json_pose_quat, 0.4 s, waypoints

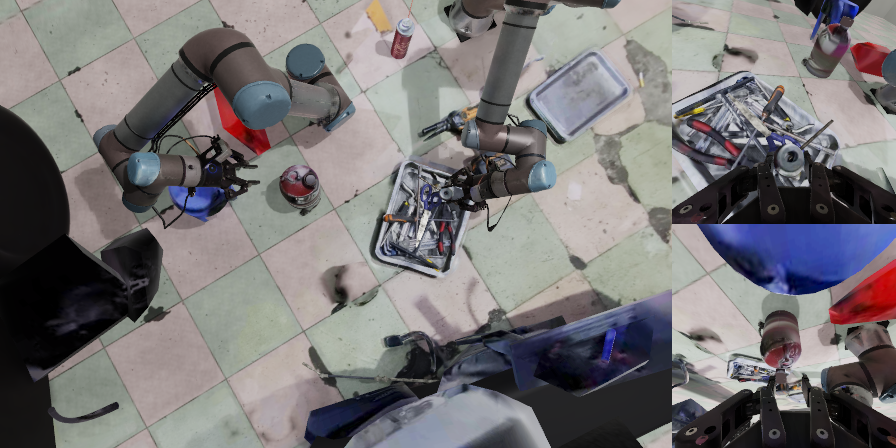R 260 -580 267, 21 69 -69, -95 30 1, 39. L 529 -68 108, -23 -55 -80, -97 9 22, 43. Camera 580 -477 1444, -8 4 -100, 42 91 0
{"right": {"position": [0.260, -0.580, 0.267], "rotation": [0.316, -0.543, 0.741, 0.237], "gripper": 0.039}, "left": {"position": [0.529, -0.068, 0.108], "rotation": [0.290, 0.663, -0.680, 0.121], "gripper": 0.043}}

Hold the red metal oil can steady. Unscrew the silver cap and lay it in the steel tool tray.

{"right": {"position": [0.260, -0.580, 0.268], "rotation": [0.317, -0.542, 0.741, 0.237]}, "left": {"position": [0.552, -0.032, 0.049], "rotation": [0.298, 0.656, -0.685, 0.106], "gripper": 0.003}}
